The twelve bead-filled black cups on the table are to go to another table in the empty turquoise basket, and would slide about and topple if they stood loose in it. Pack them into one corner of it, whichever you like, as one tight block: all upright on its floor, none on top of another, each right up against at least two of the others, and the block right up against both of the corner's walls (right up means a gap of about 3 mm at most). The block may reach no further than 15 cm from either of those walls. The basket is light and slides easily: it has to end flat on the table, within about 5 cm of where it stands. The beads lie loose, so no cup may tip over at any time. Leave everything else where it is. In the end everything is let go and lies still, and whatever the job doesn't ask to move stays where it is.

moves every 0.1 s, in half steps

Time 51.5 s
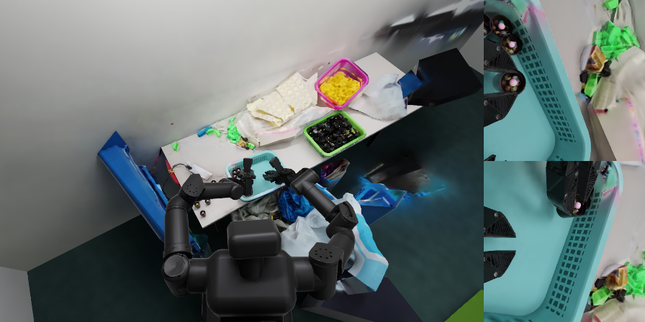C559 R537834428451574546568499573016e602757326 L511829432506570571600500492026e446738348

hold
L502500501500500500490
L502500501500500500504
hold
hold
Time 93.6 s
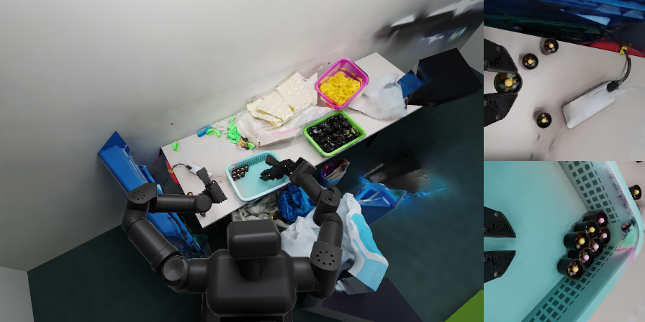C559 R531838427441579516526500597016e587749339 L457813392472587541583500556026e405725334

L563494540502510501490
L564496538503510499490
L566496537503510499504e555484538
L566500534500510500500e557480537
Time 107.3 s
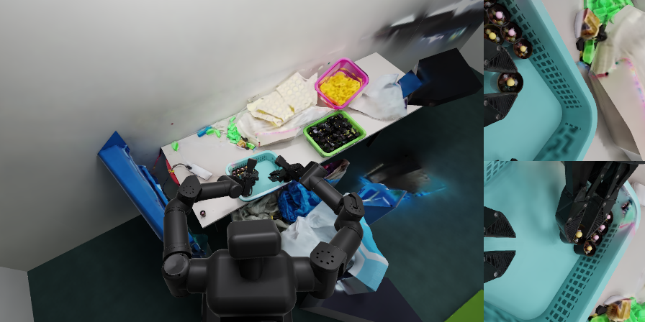C559 R544830423445579528545499589016e607746330 L520829431521569569596500471026e444741347

L502496501500500500490
L502498501
L502498501500500500504
hold
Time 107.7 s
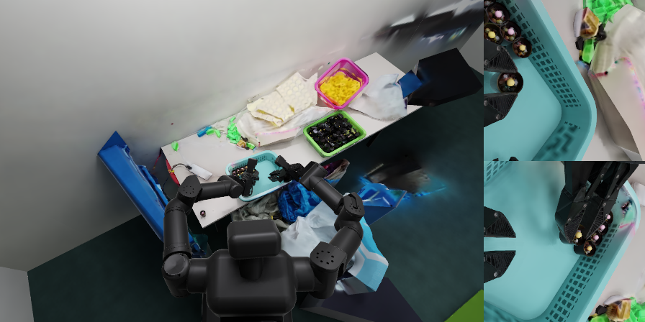C559 R544830423445579528545499589016e607746330 L520828431521569569596500471026e444741347

L500500500500500500490
hold
L500500500500500500504
L498520499
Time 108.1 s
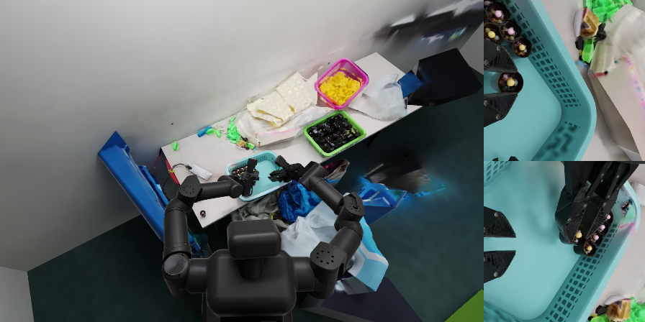C559 R544830423445579528545499589016e607746330 L520829431521569569596500471026e444742347

L498538499500500500490
L497548496
L497542496500500500504
L497532496
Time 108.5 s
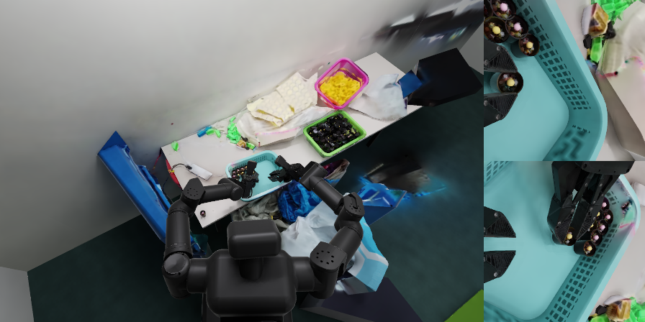C559 R544830423445579528545499589016e607746330 L520836431521569569596499472026e447745346

L499526497500500500490
L501514498500500500514
L499506497499500502513e497516492
L499500497500500500510e492514494
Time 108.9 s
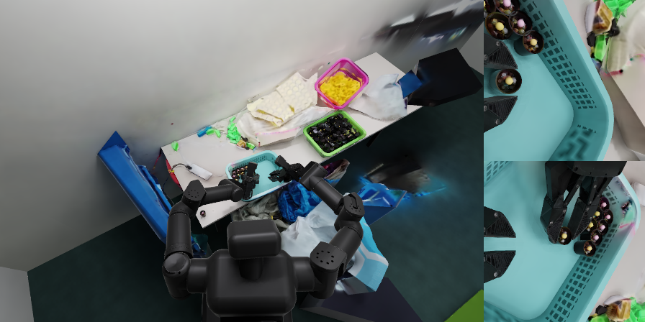C559 R544830423445579528545499589016e607746330 L521838431521569569596500471035e448748345

L496500495
L495474493
L497448489
L497428494
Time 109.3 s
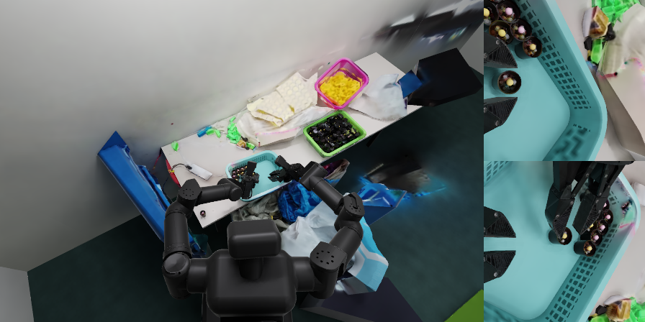C559 R544830423445579528545500589016e607746330 L520832429520569569596500472037e443745345

L497424496500498500500
L498436499
L486448488500492500500
L465458473498488499500e453496491
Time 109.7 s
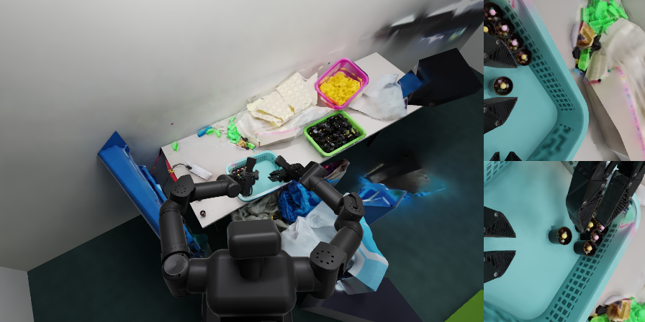C559 R544830423445579528545499589016e607746330 L517820427517570570597500476037e437740346

L457468462496486498500e445502485
L451480456496484498500
L453492453496484498500
L448498453496482498500
